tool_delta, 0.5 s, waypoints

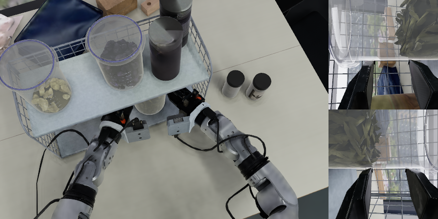R 14 743 329, -68 16 72, 0 -98 21, 37. L -88 743 306, 32 16 93, 5 98 -19, 36. Camera 846, 0 94 34, 100 0 0

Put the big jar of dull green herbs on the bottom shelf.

R491496501500502499499 L485502498501501500501
